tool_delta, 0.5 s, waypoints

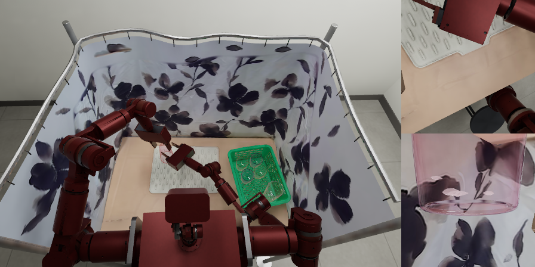R -161 1189 637, -72 32 62, -65 0 -76, 74. L -166 985 543, 28 95 -10, 90 -30 -33, 74. Camera 1338, 1 85 53, 100 -2 0

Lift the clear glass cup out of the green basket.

R497500489500501501500 L500500500
